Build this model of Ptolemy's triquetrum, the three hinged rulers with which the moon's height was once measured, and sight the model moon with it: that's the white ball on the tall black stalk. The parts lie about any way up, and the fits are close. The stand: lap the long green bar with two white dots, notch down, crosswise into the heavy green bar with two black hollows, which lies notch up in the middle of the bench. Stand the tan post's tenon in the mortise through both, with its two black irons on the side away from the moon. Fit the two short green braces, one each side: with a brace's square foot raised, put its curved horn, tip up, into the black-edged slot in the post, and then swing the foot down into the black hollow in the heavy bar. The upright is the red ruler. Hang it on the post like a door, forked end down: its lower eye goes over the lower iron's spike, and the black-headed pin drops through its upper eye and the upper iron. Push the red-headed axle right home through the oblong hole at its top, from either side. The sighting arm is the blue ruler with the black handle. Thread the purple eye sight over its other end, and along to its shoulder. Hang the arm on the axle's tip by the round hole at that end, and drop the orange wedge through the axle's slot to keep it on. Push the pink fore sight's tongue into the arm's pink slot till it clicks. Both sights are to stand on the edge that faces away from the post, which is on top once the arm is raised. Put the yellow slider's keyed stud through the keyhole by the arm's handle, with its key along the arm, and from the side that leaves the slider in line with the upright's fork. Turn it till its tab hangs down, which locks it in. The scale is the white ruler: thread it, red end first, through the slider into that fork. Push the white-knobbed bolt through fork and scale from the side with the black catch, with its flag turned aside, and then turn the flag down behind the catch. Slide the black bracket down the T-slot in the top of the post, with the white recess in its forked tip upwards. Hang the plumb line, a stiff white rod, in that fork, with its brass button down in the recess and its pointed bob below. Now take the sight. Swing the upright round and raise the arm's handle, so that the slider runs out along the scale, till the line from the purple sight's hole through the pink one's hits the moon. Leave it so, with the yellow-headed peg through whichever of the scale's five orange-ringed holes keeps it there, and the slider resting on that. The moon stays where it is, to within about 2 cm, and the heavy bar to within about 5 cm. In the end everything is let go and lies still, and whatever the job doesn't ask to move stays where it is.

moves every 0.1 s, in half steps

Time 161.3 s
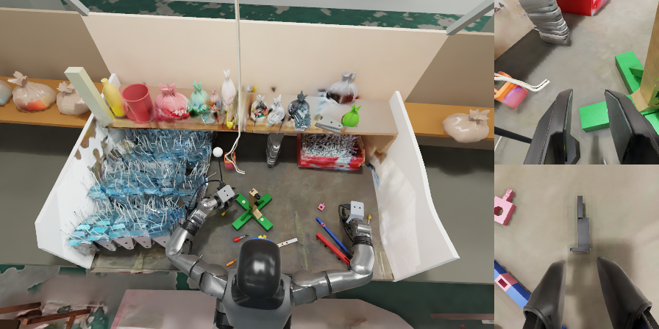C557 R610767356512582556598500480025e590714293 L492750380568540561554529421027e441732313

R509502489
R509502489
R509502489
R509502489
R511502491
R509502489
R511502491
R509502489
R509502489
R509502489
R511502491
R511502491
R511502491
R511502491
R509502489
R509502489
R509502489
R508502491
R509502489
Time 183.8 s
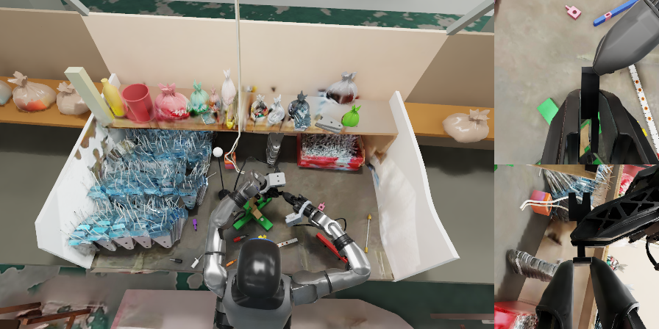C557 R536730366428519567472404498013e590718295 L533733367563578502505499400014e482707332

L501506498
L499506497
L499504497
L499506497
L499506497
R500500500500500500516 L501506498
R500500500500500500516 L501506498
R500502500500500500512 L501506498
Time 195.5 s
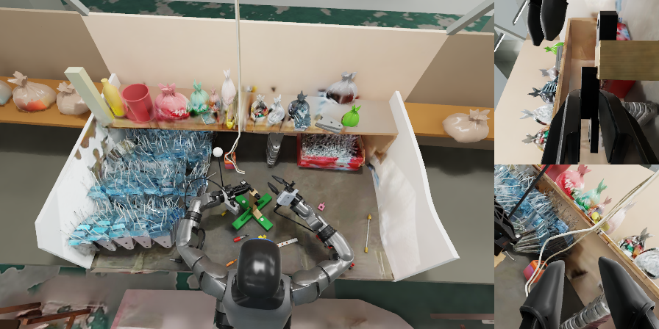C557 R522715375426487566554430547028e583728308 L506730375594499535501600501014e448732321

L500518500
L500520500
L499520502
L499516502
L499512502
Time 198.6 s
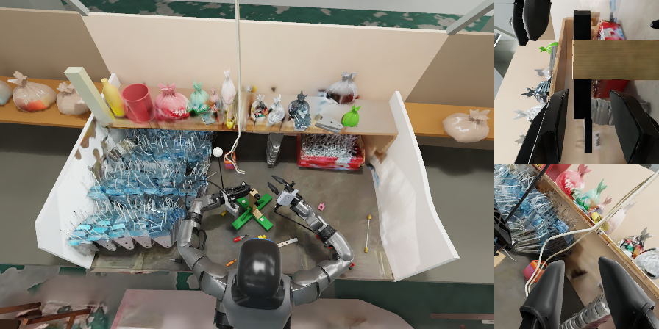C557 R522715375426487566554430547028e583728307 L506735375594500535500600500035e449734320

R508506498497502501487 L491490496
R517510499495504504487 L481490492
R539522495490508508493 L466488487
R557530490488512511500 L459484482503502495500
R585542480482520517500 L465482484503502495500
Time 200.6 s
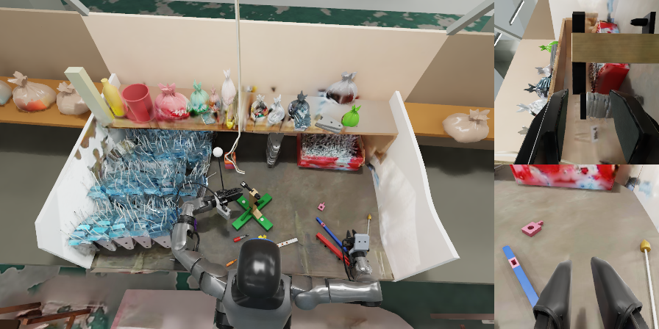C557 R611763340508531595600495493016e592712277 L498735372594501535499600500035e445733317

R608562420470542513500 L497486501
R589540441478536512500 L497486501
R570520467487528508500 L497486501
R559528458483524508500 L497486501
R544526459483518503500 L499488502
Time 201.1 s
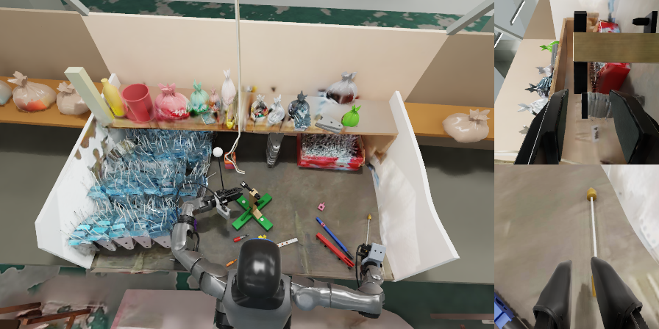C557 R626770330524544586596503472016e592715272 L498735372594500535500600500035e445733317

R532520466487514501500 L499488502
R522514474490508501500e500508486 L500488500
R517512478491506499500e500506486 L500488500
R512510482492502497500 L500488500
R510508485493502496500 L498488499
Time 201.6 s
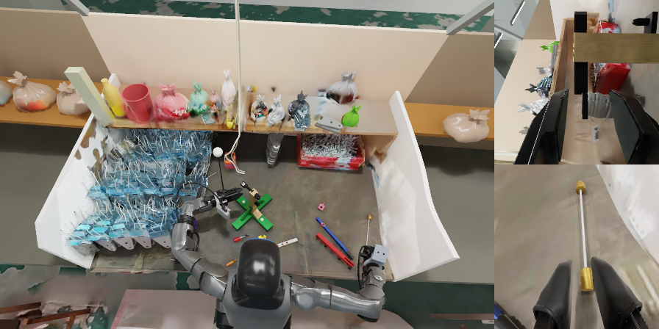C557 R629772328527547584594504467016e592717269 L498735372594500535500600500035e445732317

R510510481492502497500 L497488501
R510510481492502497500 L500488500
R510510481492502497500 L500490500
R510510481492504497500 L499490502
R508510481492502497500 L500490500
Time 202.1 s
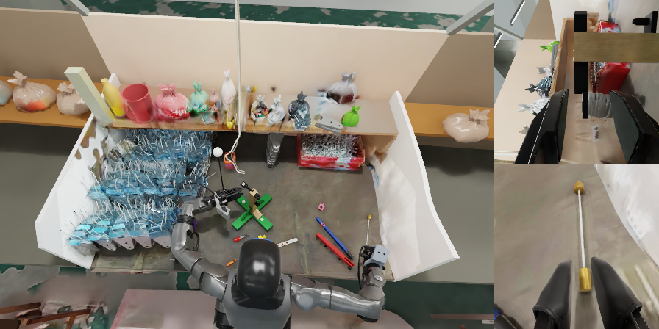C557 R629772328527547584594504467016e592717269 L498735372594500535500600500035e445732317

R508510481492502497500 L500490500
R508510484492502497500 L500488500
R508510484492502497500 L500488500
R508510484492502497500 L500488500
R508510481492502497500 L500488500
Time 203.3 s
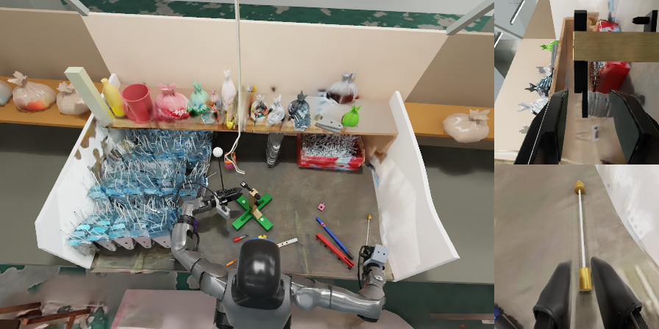C557 R629772328527547584594504467016e592717269 L498735372594500535500600500035e445732317

R508510481494502498500 L500488500
R508510481492502497500 L500488500
R508510484494502498500 L500488500
R508510484492502497500 L500490500
R509510482492502497500 L500490500
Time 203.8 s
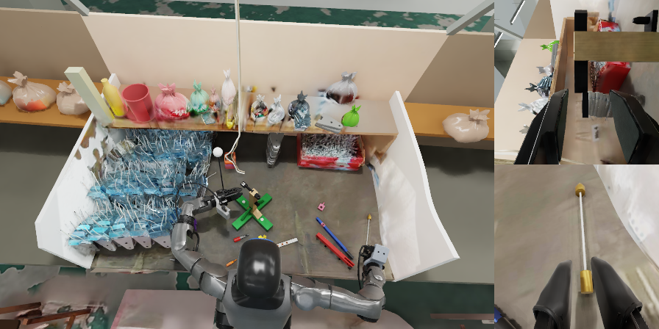C557 R629771329527546585594504467016e592717269 L498735372594500535500600500035e445732317

R510514478489504498500 L500490500
R509512479492504497500 L500490500
R509512479492502497500 L500490500
R508510481494502498500 L500490500
R509510479492502497500 L500492500
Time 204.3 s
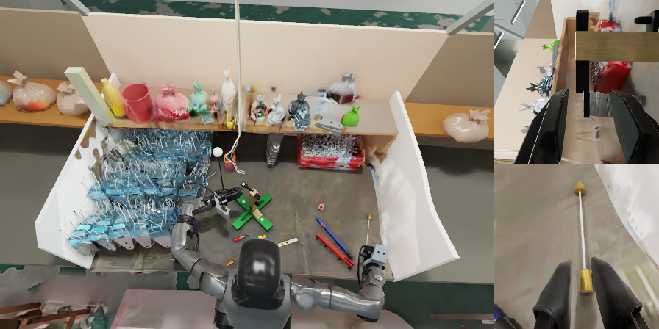C557 R629772328527546584594504467016e592717269 L498734372594500535500600500035e445732317

R509512479492502497500 L500492500
R510510481492502497500 L500492500
R509510482492502497500 L500494500
R509512479492502497500 L500494500
R509512479492502497500 L500494500
R509512479491502499500 L500494500
R509512479491502499500 L500494500
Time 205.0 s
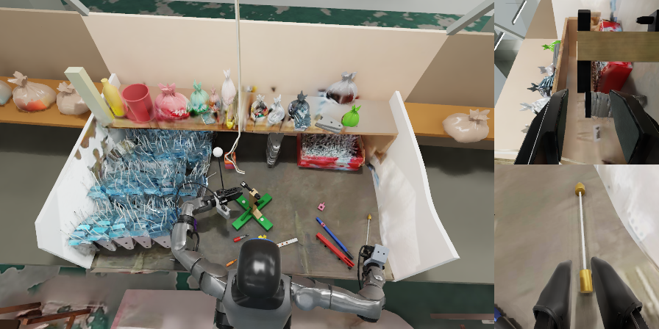C557 R629771329527546584594504467016e592717269 L498734372594499535501600500035e445732317

R509512479492504497500 L500496500
R510510481492504497500 L500496500
R509510479492502497500 L500496500
R509512479492502497500
R509510482492502497500
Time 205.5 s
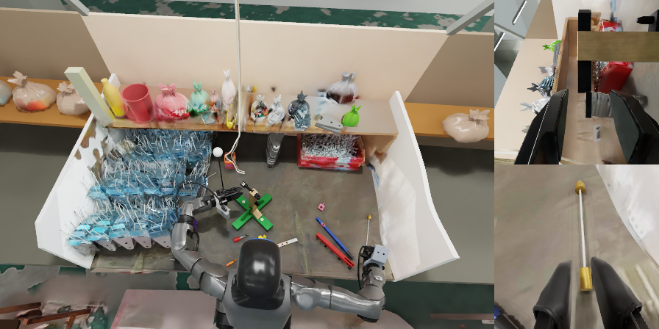C557 R629772328527547584595504468016e592717269 L498734373594499535501600501035e445732317

R509510482492502497500
R510512481492504497500
R510512481492504497500
R509512479492502497500
R510512478491502499500
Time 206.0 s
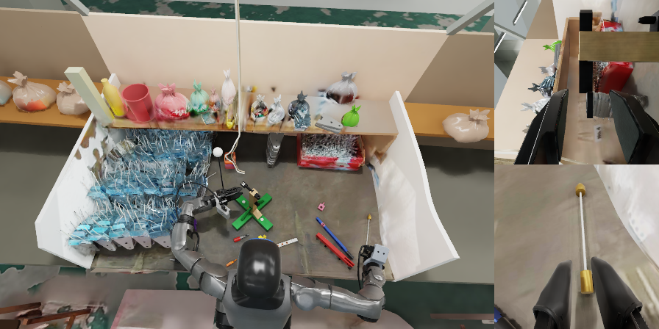C557 R629771329527546585594504467016e592717269 L498734373594499535501600501035e445732317

R510512478491502499500
R512516482491504499500
R513516487492504497500
R517526492491504496500
R521536494486504496500
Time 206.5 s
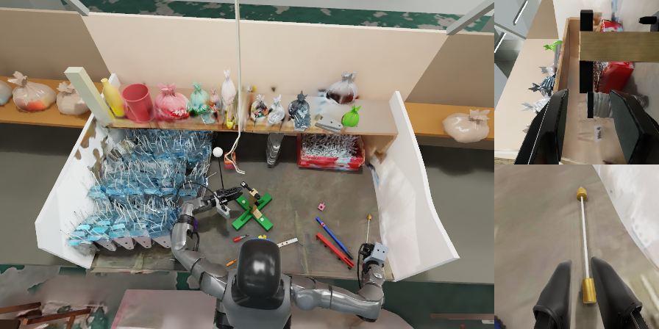C557 R629772332527544585594505468016e592720270 L498734373594499535501600501035e445732317

R524544499483504496500
R526550500482504495500e498550503
R527550499482504495500e497550508
R526542500484502495500
R526528505487502494500
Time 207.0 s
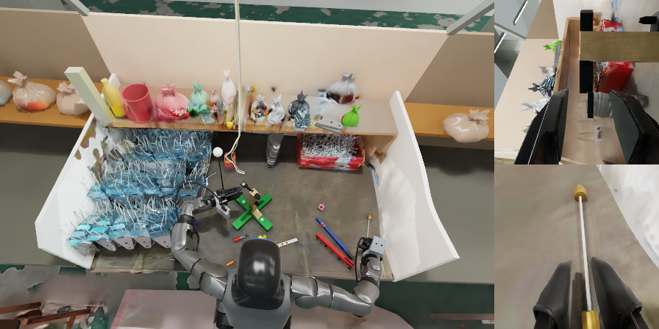C557 R633777339528545584594503466016e592730273 L498734373594499535501600501035e445732317

R519534496486502496500
R517530489487502498500
R514524486489502498500
R511518483489502498484
R508516481489502498484
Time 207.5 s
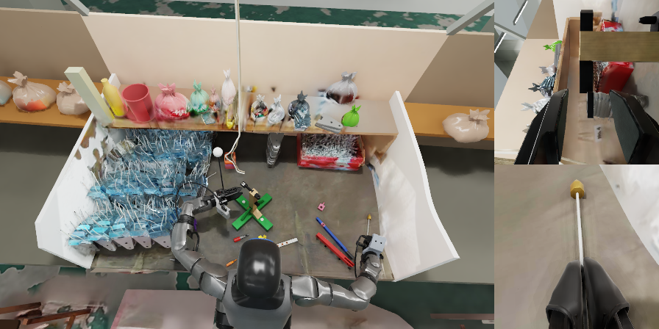C557 R634780341529547583594503466003e591734276 L498734373594499535501600501035e445732317

R507512483492500497500
R505512482492500497500
R508512481492500497500
R508512481491500499500
R508514481491502499498
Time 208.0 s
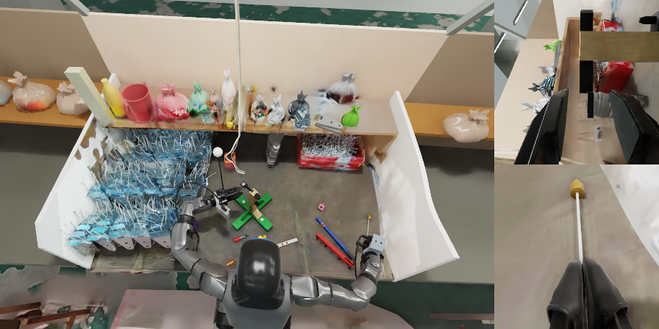C557 R634780341528547584594503466003e591734276 L498734373594499535501600501035e445732317

R507514483492502497498
R505512482492502497498
R505512482492502497498
R505512482491502499498
R507512483491500499498
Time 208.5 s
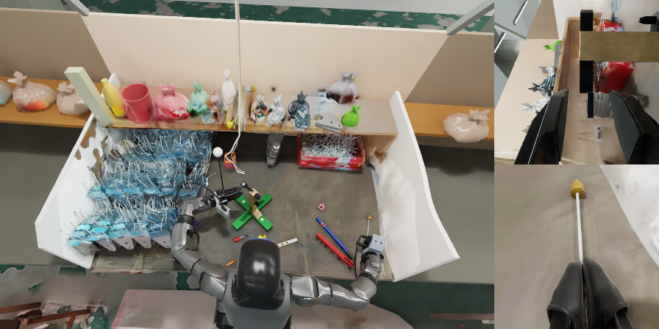C557 R634780341529547583594502466003e591734276 L498734373594499535501600501035e445732317

R505514482491500499498
R507514483491502499498
R508512481491502499498
R505512482491502499498
R505514482491502499498
R505514482491500499498
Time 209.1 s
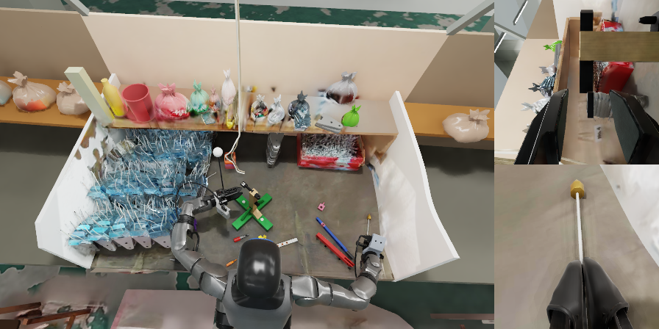C557 R634780341529547583594502466003e591734276 L498734373594499535501600501035e445732317

R506514480491500499498
R506514480492502497498
R508514481492502497498
R505512482491502499498
R505514482491502499498
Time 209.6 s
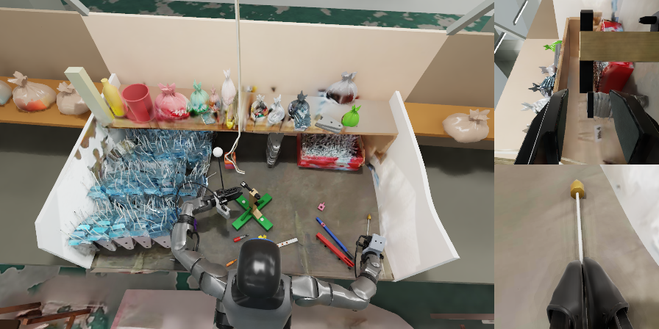C557 R634780341529547583594502466003e591734276 L498734373594499535501600501035e445732317

R505512482491500499498
R508514481491502499498
R505514482491502499498
R508514481491502499498
R505514482491500499498
R505514482491500499498
R506514480492502497498
R506514480492502497498
R508502481492502497498 L503504492499500497486
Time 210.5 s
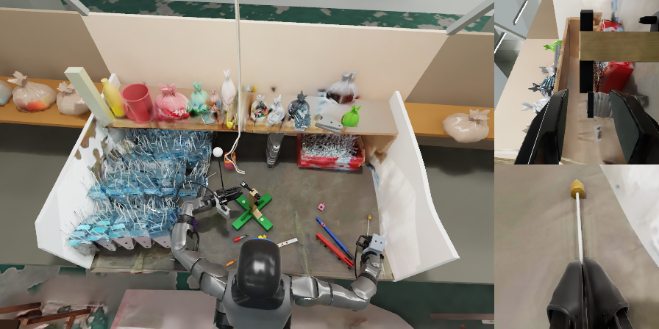C557 R634780341529547583594502466003e591733276 L498734372594499535501600501032e444733317

R509492479491502499498 L507506483496502495486
R507476483493502500498 L518516462492506487492
R503464488496502499498 L528520444488508482500
R488474507497496501498 L557526432483508475500
R477490521499492504498 L581522429479508470500
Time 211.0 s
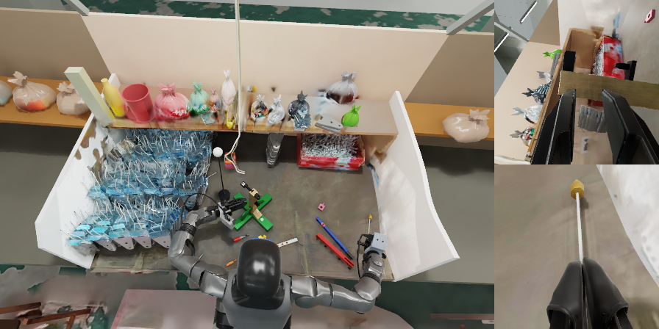C557 R632775341527549583595502468003e592728275 L505739362594491532513599491022e443738312

R459510537496484507498 L611520444472504470500
R446524546491476506498 L630520459466502475500
R431516553484468506498 L635518474461498484500
R431502553478464505498 L629518480459496492500
R428490548467464502498 L613510488462496499500
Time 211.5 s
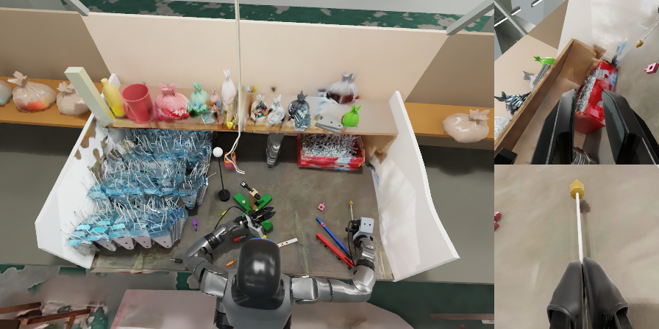C557 R617772357504552585599508490003e592728283 L533742355592483536530589466022e455751312

R422490542460464502498 L600508494463498502500
R417494527452466500498 L578506499469498503500
R413496519450466500498 L562504500473500504500
R405488502448464495498 L543504500482500505500
R404476489449464490498 L530504498488500504500
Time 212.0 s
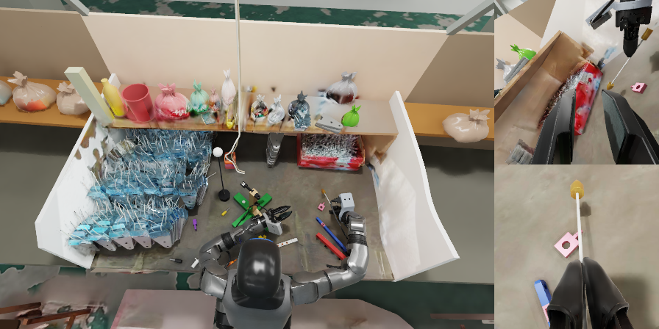C557 R593762369479572567598511519003e589722297 L547742356591492540530581450022e467754317

R404462470455462485498 L518506495494500501500
R400450463459462485498 L512502493
R408448451465464484498 L508500491
R415448447469468485498 L507500490
R429458448474472485498 L507498490
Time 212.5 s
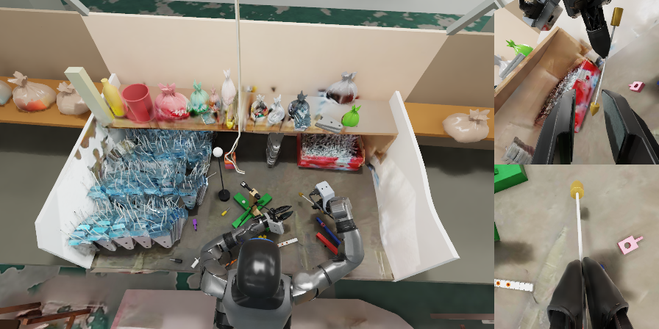C557 R570746362470586542588508546003e585712305 L548742356591493541530580448022e468754317

R438464452479476488498 L507498490
R456474461482482491498 L507498490
R466482468486486493498 L507498490
R478492478488492492498 L507498490
R488498485492496494498 L506498492
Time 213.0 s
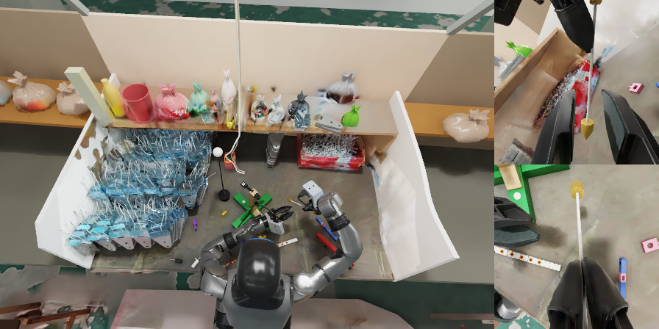C557 R559739356469590530581509558003e582705307 L549742356591493541530580448022e468754317

R497502493495500497498 L503500495
R502504497 L502500497
R506504499
R504504501
R504504501
R504504501
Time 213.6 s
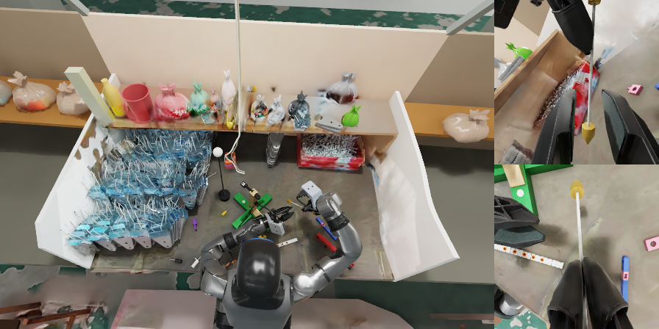C557 R558739355469591529581509558003e581705308 L549742355591492540530580448022e469754317

R504504501
R504504501
R504504501
R504504501
R504504501
R504504501
R504504501
R504504501
R504504501
R503502502
R503502502
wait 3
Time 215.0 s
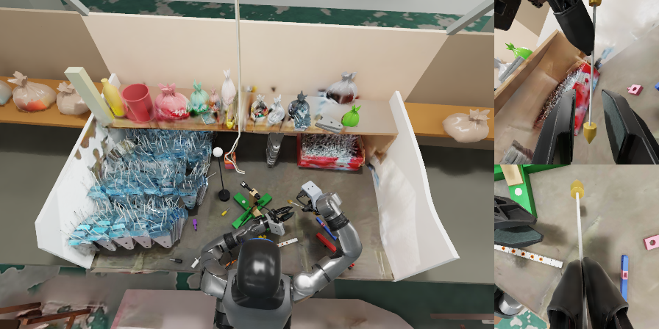C557 R559739355470591529581509558003e581705308 L549742355591492540530580448022e469754317

hold
hold
hold
L508502503499502502500
L516502505
L532504514496502502500
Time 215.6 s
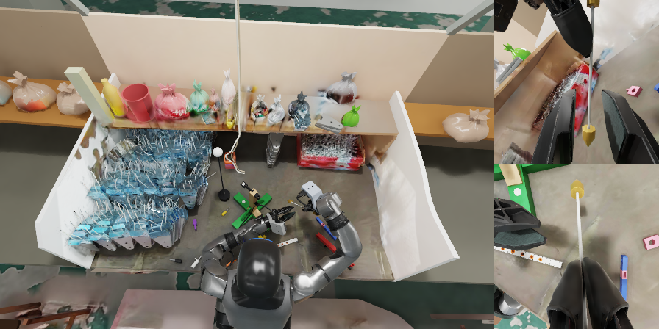C557 R559739355470591529581509557003e581705308 L551742356592493539529580447022e470753317

L544506520
L543506521
L536506521
L524502518
L517500514
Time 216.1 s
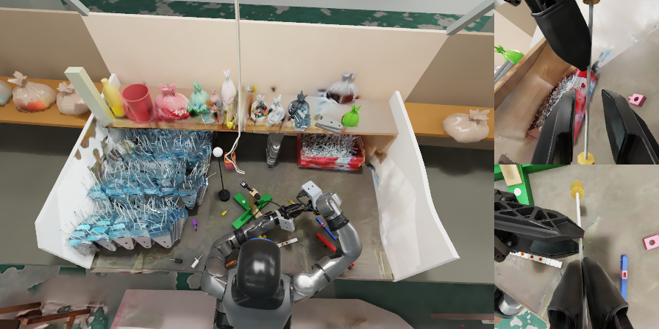C557 R559739355470591529581509557003e581705308 L559743359592494539528580446022e478751320

L507500507498500499478
L502498504498502499478
L501496503500502500491
hold
hold
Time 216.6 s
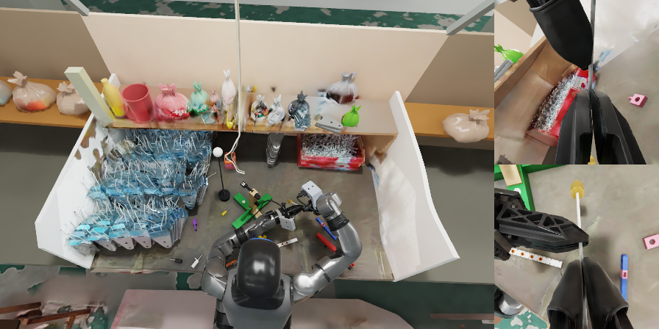C557 R559739355470591529582509557003e581705308 L560743360592494539528580446003e479751321

hold
hold
hold
hold
hold
R498500499500500500516
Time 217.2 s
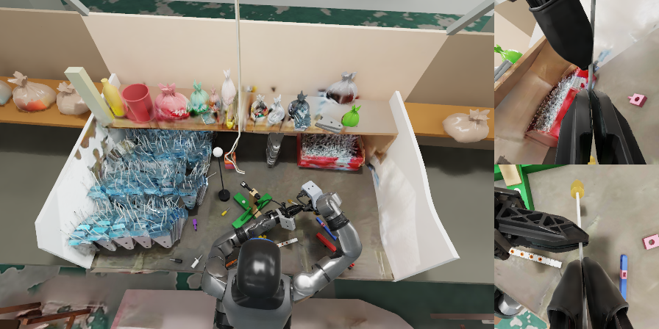C557 R559739355470591529582509557003e581705308 L560743360592495538527580446003e479751321

R498500499500500500516
R499500497500500500511
hold
hold
hold
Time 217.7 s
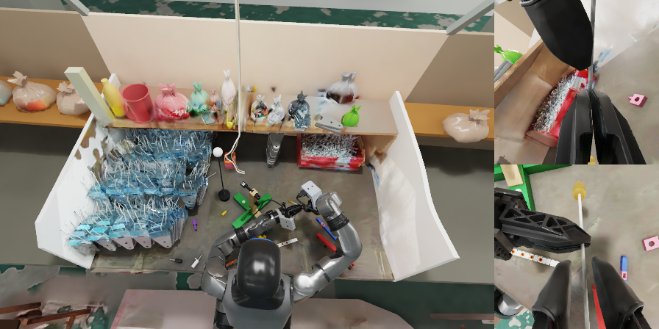C557 R559739355470591529581508558017e581704308 L560743360592495538527580446003e479750321

R501504498
R504496498
R505488496
R513470492
R522460488
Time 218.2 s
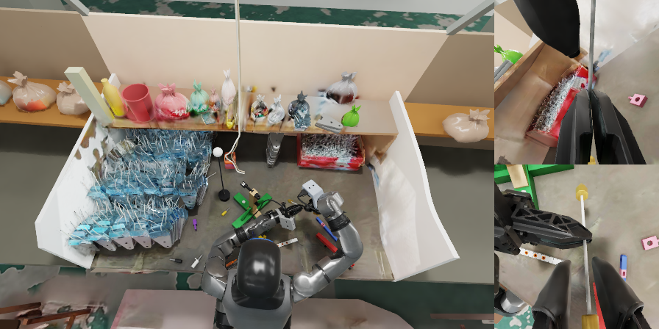C557 R559734354469590530581508559017e581702306 L560743360592494538527580446003e479750321

R533446483502502494500
R539440478501502491500
R543438493513498477500
R548444508523494465500
R543458521529490457500 L495490504497498498498
